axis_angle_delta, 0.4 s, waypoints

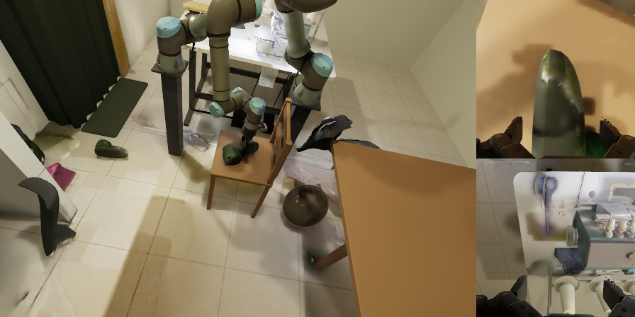R 376 -436 1149, 46 4 -89, -2 100 3, 88. L -249 -115 511, 0 0 -100, -92 -39 0, 87. Camera -1175 -53 1536, 63 -3 -78, 16 -97 16

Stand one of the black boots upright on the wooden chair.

left position: 0.0 -0.1 -2.2; rotation: -0.64 0.54 0.55 0.3
